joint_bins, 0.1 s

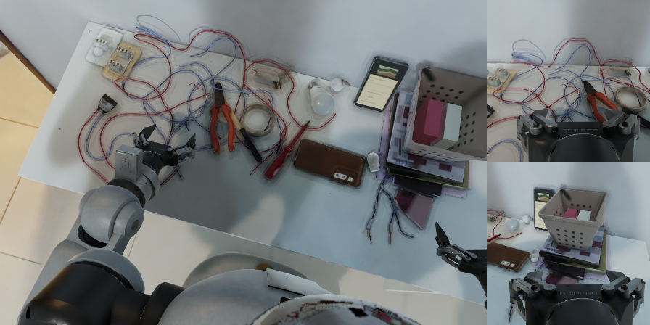R joints -119 73 71 136 19 -33 -39, 306 -336 153, 79 22 -57, 28 -96 1, 102. L joints 117 -69 -48 -140 -37 41 -12, 352 297 118, 79 -1 -61, 1 -100 4, 93. Camera 75 59 971, 27 8 -96, 27 -96 0

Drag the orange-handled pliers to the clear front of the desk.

128 128 128 128 128 128 128 255 101 121 157 138 116 128 82 207
